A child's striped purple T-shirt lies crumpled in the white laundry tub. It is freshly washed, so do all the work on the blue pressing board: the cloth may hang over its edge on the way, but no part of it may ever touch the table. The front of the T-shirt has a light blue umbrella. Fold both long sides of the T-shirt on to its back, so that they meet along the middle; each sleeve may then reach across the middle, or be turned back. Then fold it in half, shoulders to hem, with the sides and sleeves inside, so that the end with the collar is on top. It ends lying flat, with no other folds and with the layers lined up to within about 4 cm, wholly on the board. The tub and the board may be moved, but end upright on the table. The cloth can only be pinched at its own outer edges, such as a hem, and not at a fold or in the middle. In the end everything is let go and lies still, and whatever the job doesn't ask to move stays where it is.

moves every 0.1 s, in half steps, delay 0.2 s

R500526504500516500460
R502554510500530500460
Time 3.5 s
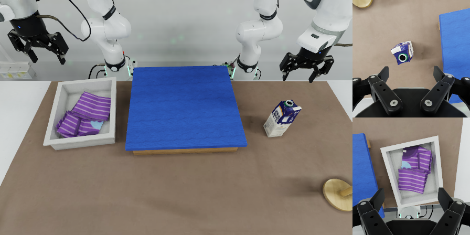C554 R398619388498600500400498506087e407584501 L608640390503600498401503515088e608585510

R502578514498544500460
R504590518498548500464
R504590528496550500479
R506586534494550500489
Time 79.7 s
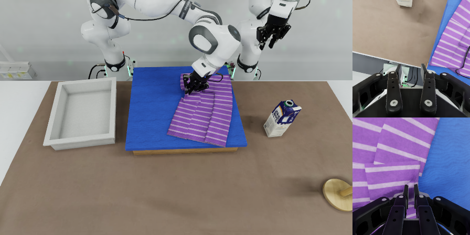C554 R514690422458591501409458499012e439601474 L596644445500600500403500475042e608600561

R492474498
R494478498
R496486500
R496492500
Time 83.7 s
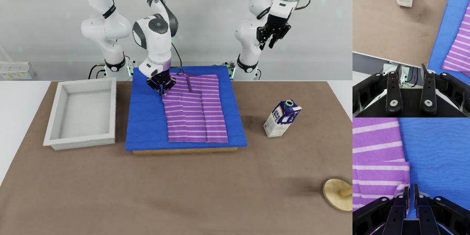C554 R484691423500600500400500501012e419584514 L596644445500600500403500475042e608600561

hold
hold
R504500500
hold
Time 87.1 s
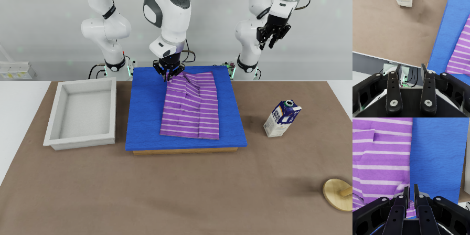C554 R490669422486599501401486502012e421584511 L596644445500600500403500475042e608600561

R496500502
R482524502498500494490
R466546500498500486490
R454568500498500480490
R448576504498498474490
R448576508496498478490
R452574510494498482490
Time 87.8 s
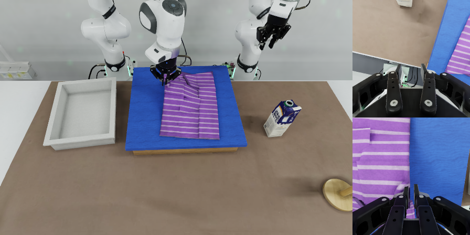C554 R485677421492600502400492502012e420584512 L596644445500600500403500475042e608600561

R460572512494498488490
R464572510496498490490
R478548510496498492520
R488526506498498492520
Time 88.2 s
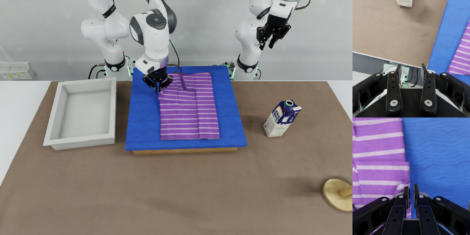C554 R479689421497600501400497502012e419584515 L596644445500600500403500475042e608600561

R496506504498498492520
R502498502498498492512
R502496502496498492500
R504496502496498492500
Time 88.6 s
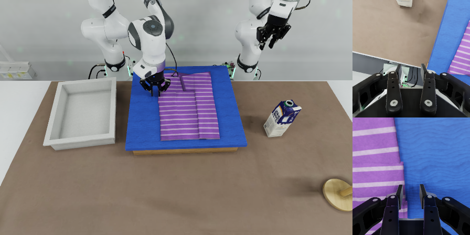C554 R477693422497600501400497503031e419584516 L596644445500600500403500475042e608600561

R500498504498498494500
R496498504
R496498502
hold
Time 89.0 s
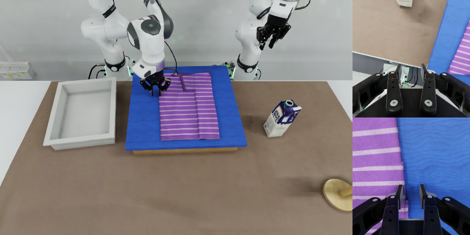C554 R477692422500600500400500502031e419584517 L596644445500600500403500475042e608600561

hold
R502466494
R502430488
R504428468500500500510
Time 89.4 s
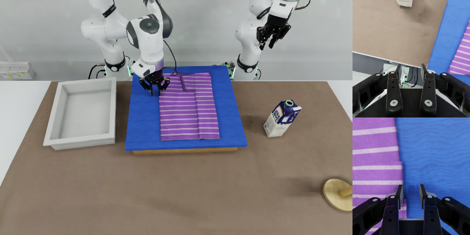C554 R477692422500600500400500502031e418584519 L596644445500600500403500475042e608600561

R506438458502500502510
R506462456504500502510
R504486456506500504500
R502502454506500506500
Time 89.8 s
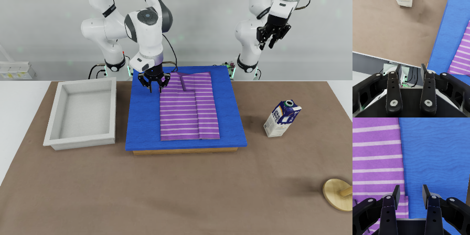C554 R478682418502600497400502502041e418584519 L596644445500600500403500475042e608600561

R502510454508500506500
R504514456508500506500
R504512456508500506500
R504512458508500506500
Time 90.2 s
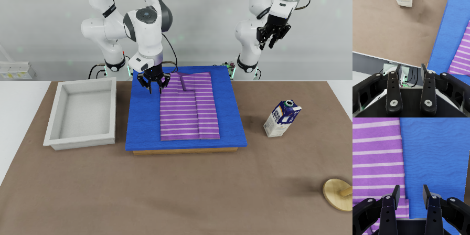C554 R478681414502600497400502502041e418584517 L596644445500600500403500475042e608600561

R504510460506500506500
R504510460506500506500
R502508466506500506500
R502508472506502506500
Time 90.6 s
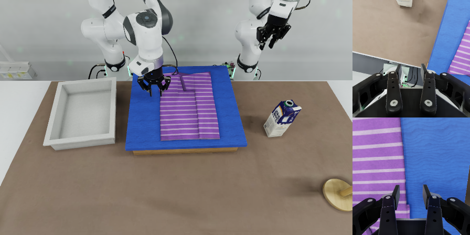C554 R478682411502600497400502501041e418584513 L596644445500600500403500475042e608600561

R500508476506502506500
R498508480506502506500
R498508480506502506500
R498508480506502506500
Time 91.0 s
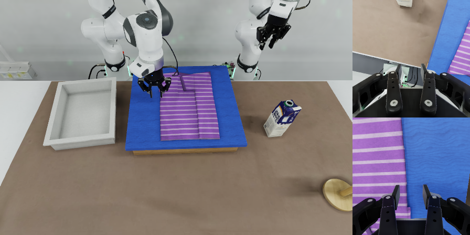C554 R479682410503600498400503501041e419584511 L596644445500600500403500475042e608600561

R500508482506502506500
R504508486
R506506492
R504504498
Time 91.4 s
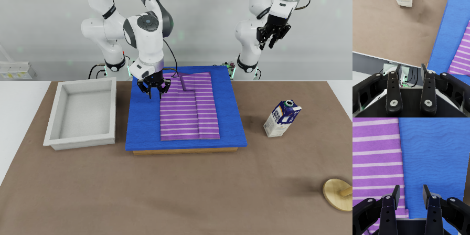C554 R478682408500600500400500502041e419584508 L596644445500600500403500475042e608600561

R502500504
R500496506
R498496506
R496496506
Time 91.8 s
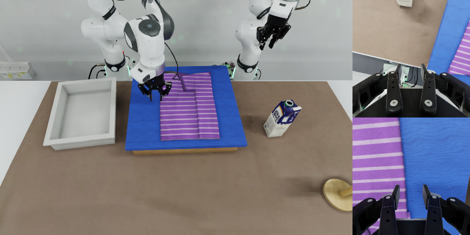C554 R479683407500600501400500502041e419585505 L596644445500600500403500475042e608600561

R494496504
R494496504
R494496504
R494496504
R494496504
R496498504
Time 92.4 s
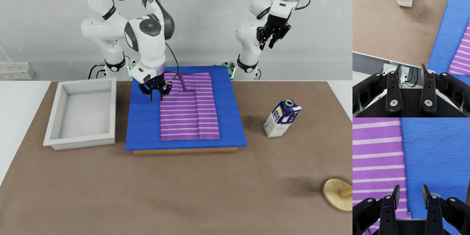C554 R479683407500600501400500502041e419585505 L596644445500600500403500475042e608600561

R496500504
R496502504
R498504504
hold
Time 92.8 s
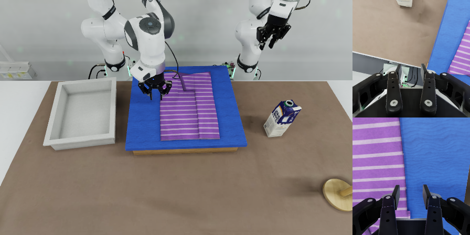C554 R479682408499600500400499502041e419584506 L596644445500600500403500475042e608600561

hold
hold
hold
hold
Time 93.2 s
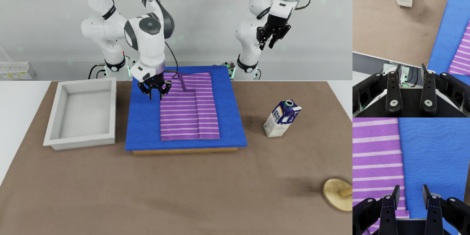C554 R478683408499600500400499502041e419584506 L596644445500600500403500475042e608600561

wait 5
R512516490498496498494
R518530486498494498494
R518532486500492498494
R518542486502492500500
R518546482502492500500
R518548482504494500500
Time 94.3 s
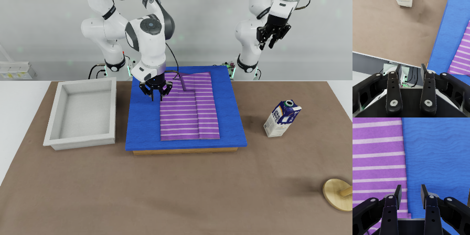C554 R480685407500600498400500500035e419585506 L596644445500600500403500475042e608600561

R516540484504494500500
R514536486
R512532488
R512532488
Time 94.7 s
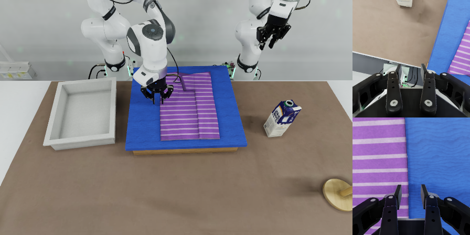C554 R481689406500600499400500498035e419585503 L596644445500600500403500475042e608600561

R512530490
R512532492
R512534492
R510530492
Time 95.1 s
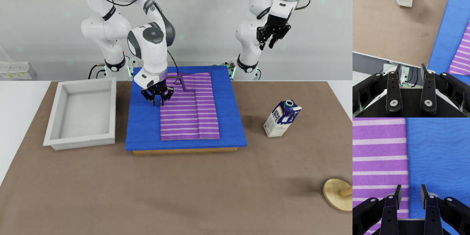C554 R481691406500600499400500498035e420585502 L596644445500600500403500475042e608600561

R510526492
R510520492
R510518492
R510516492
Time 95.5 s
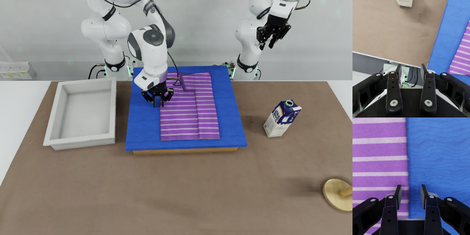C554 R481693406500600499400500497035e420585501 L596644445500600500403500475042e608600561

R512514492
R510510492
R510508494
R508508496
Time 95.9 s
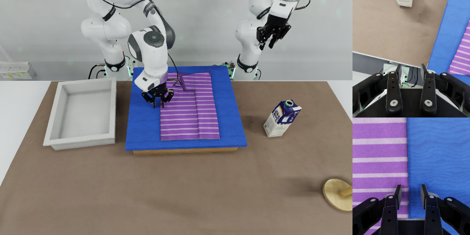C554 R481694405500600499400500496035e420585499 L596644445500600500403500475042e608600561

R506508498
R502508502
R498508504
R496508504
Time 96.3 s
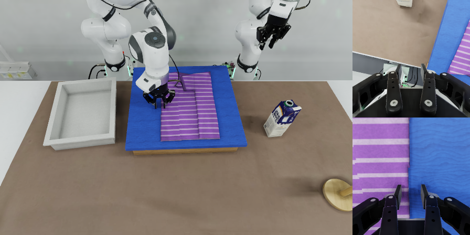C554 R483694404500600499400500496035e420586498 L596644445500600500403500475042e608600561

R496508504
R496508504
R496508504
R496508504
R496508504
R496508504
R496508504502502500464
R496508504502502500464
R496508504502502500464
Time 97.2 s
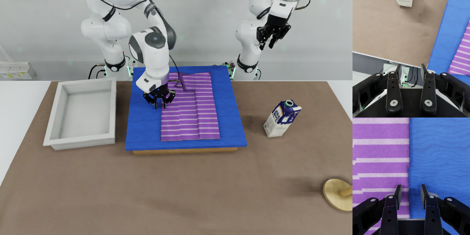C554 R483694404500600499400500496035e420586498 L596644445500600500403500475042e608600561

R490510506502502502480
R488510506502502502487
R488510506502502502487
R488510506502502502487
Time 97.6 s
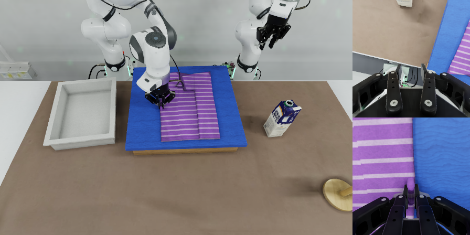C554 R484694404501600499400501497012e420586498 L596644445500600500403500475042e608600561

R488510506
R488510506
R488510506
R488510506
R488510506
R488510506
R488510506
R488510506
R488510506
R488510506
R488510506
R488510506
R488510506
R488510506
R488510506
R488510506
R488510506
R490486506
R494464506
R500440506
R510418506
R522402508
R532396510500500504490
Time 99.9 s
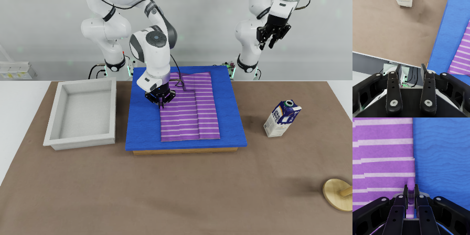C554 R484691404500600499400500497012e420586498 L596644445500600500403500475042e608600561

R542396512500500510490
R548400512500500516490
R538426510500500512490
R524454506502500508490
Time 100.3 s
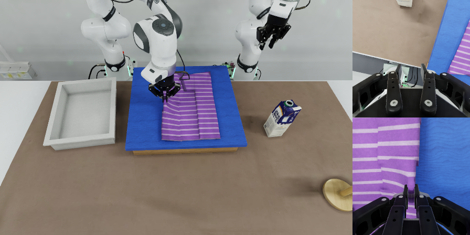C554 R490678405496600499400496497012e421586497 L596644445500600500403500475042e608600561

R506474502
R496482502
R494480504
R494476506
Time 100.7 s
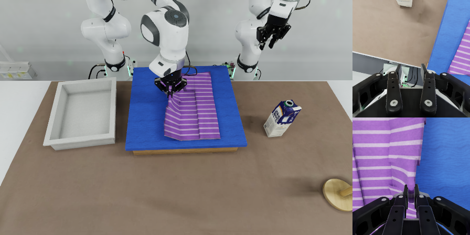C554 R494676405494600500400494497012e422587495 L596644445500600500403500475042e608600561

R494476506
R496482506
R496488504
R494494504
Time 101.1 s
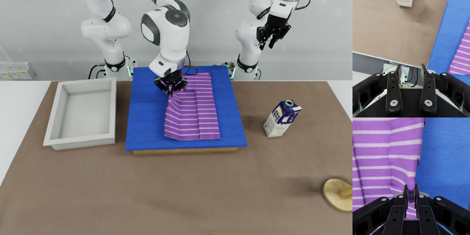C554 R494673405493600501400493497012e422587495 L596644445500600500403500475042e608600561

R492496504
R492498502
R492498504
R494498504
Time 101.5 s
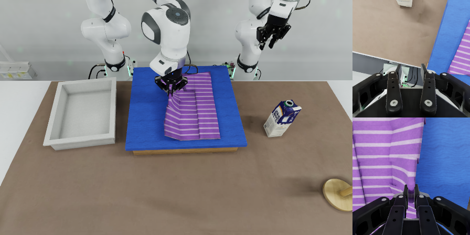C554 R494673405493600500400493497012e422587495 L596644445500600500403500475042e608600561

R496500504
R496502504
R498504504
R498504502
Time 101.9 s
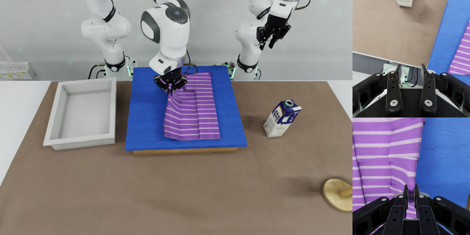C554 R493672405493600500400493497012e422587495 L596644445500600500403500475042e608600561

hold
hold
hold
R504500498
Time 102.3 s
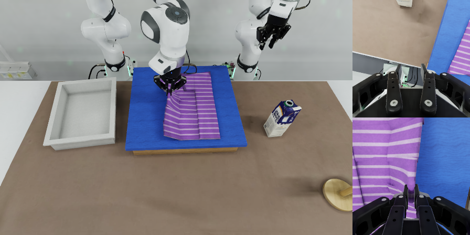C554 R493673405492600500400492497012e422587496 L596644445500600500403500475042e608600561

R504500498
R504500498
R504500498
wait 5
R526488502500500508490
R552474502500500516490
R576474502500500526490
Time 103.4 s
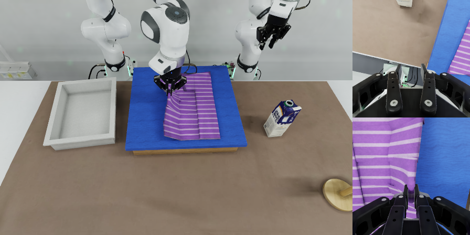C554 R493672405492600499400492497012e423587495 L596644445500600500403500475042e608600561

R596480498502502532490
R604510490504504534490
R604536480506506534490
R596562476506508534490
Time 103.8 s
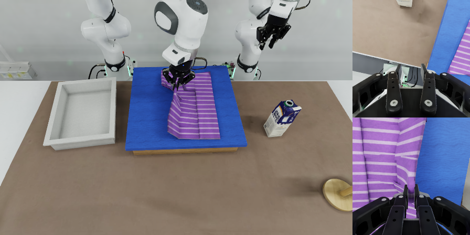C554 R503667409478597495403478495012e428590489 L596644445500600500403500475042e608600561

R586576476506510532490
R562562476506510524490
R550558478504510522490
R538548480502510522490
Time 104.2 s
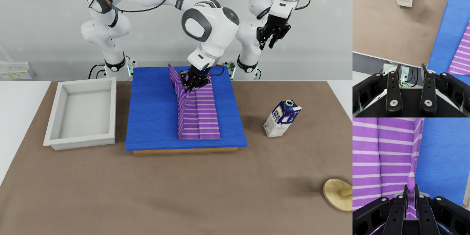C554 R515675408464593496407464494012e439600475 L596644445500600500403500475042e608600561

R532544484500508522490
R528540488500508518490
R524544490500508516490
R520546490500508514490
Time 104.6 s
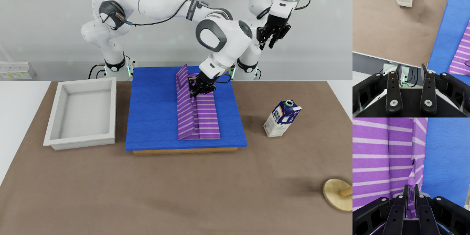C554 R519679407456590497410456494012e448609470 L596644445500600500403500475042e608600561

R516550490500508512490
R516554492500508512490
R516556492500508512490
R518560494500508512490
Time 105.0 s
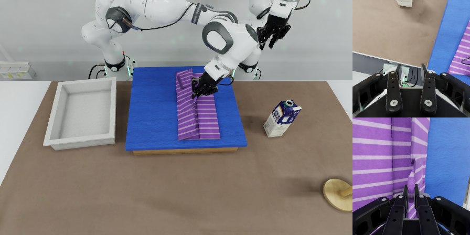C554 R520680407453588497412452494012e452613469 L596644445500600500403500475042e608600561

R520564494500508512490
R520562494500508508490
R520560494500508506490
R516556494502508504490
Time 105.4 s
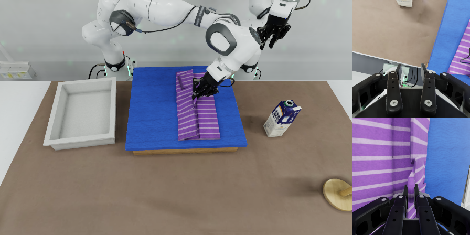C554 R521681407449586496414449495012e455616469 L596644445500600500403500475042e608600561

R514554494502508504490
R512552494502508504490
R512552494502508506490
R512552496500508506490
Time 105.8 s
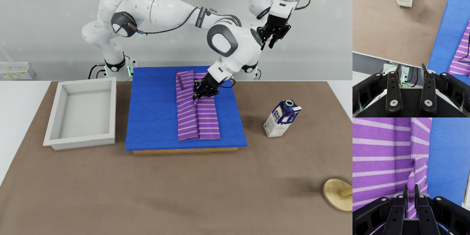C554 R521682407449586496414449495012e456617468 L596644445500600500403500475042e608600561

R512552496500508506490
R512550496500508504490
R510550496500508504490
R510550494500508504490
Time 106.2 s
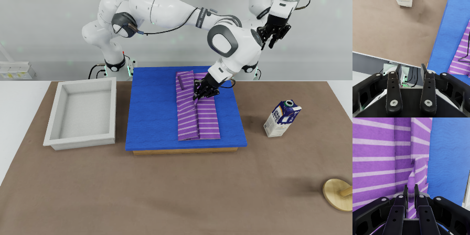C554 R521682407449586496414449495012e456617468 L596644445500600500403500475042e608600561

R510550494500508504490
R510550494500508504490
R510550494500508504490
R510550494500508504490
R510550494502506504490
R510548494502506504490
R510548494500506504490
R510548494500506504490
R500500500500500500490
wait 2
R498506500
R496508500
R496510500
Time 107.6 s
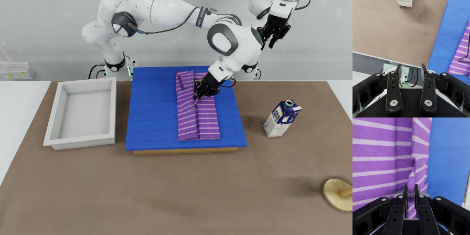C554 R522681407450586496414450495012e456617469 L596644445500600500403500475042e608600561

R496510500
R498508500
R498506500
R500506500
R500506500
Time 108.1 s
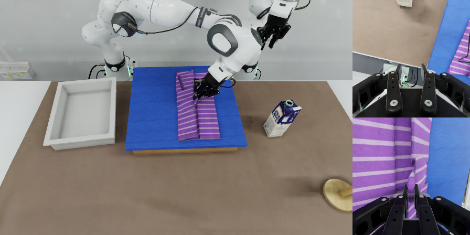C554 R521682407449586496414449495012e456617468 L596644445500600500403500475042e608600561

R500504500
R500504500
R502504500
R502504500500502500520
R502504500500502500520
R502504500500502500520
R502502500500502500512
R502496500
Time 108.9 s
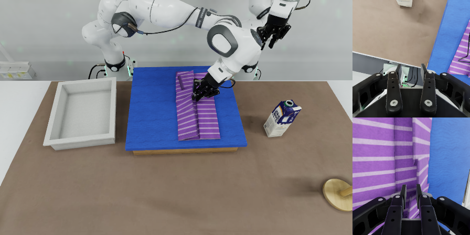C554 R521683407449586496414449495031e456617468 L596644445500600500403500475042e608600561

R504492500
R504490500
R504492500
R502492500
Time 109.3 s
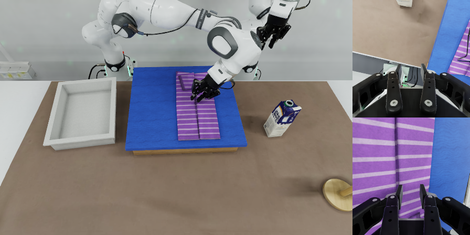C554 R521683407449586497414449495032e456617468 L596644445500600500403500475042e608600561

R502496502
R500498504
R504470504502496490500 L498502500500502500500
R506440502502494478500 L496502500500504500500
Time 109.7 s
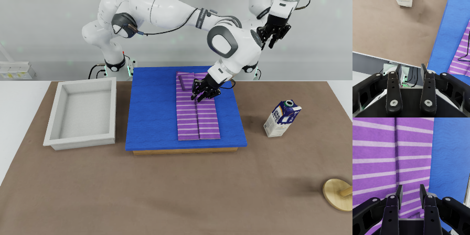C554 R521682406449586496414449496032e456617468 L596644445500600500403500475042e608600561

R506428500502494474500 L496504500
R488428490502480472500 L486512502500514500500
R472444486502468474500 L476518504500524500500
R456468482502456476500 L466528506498532500500
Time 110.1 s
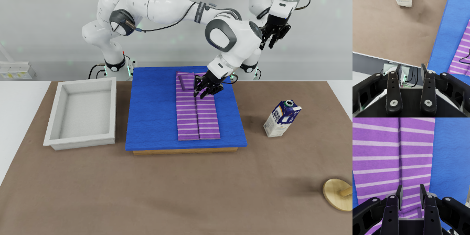C554 R525674406459591497409459494032e452613469 L596644445500600500403500477042e608600561

R444484484500450480500 L460536506498536500500
R436494486498448484500 L458540506498538500500
R432496490496446486500 L458542506498540500500
R432498492496446486500 L458542506498540500500
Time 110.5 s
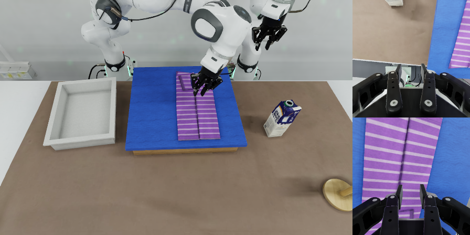C554 R522669401475596491407473474032e441603473 L591647446500600501400500494042e611600561

R432498492496446484500 L458542506496540500500
R432496492496446484500 L458542506496540502500
R432496490496446486500 L458542506498540502500
R434498492494446486500 L460542506498540502500
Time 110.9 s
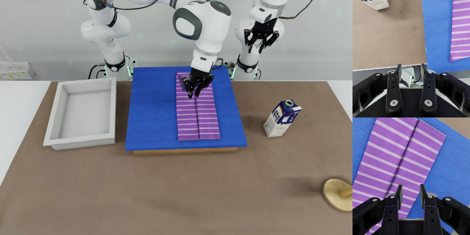C554 R516667397489598486415483450032e431594480 L585652447500600501401500515042e615599560

R438498492494446486500 L460542506498540500500
R438500492494446484500 L458542506498540500500
R438498490494446484500 L458542506498540500500
R436502488492448484500 L458542506498542502500
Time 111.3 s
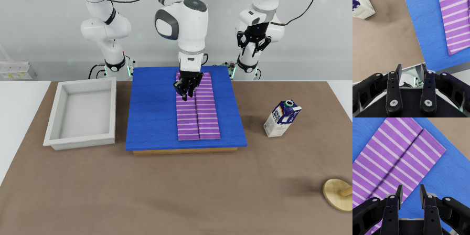C554 R511665393503599485430492430032e424589488 L579656448501600501406500535042e618599560

R436504486492448486500 L458542506498542502500
R438516488492448486500 L458542506498540502500
R440524488492448484500 L458542506498540502500
R440530486492450484500 L458542506498540502500
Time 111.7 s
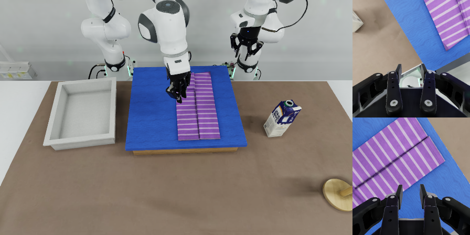C554 R504664390518598487450498413032e421587493 L573661449500600501416500554042e621598558

R440534486492450484500 L458542506498540502500
R452526494492464490500 L470532506498528502500
R458524496494468492500 L472530506498526502500
R464522500494468492500 L474528504498526502500
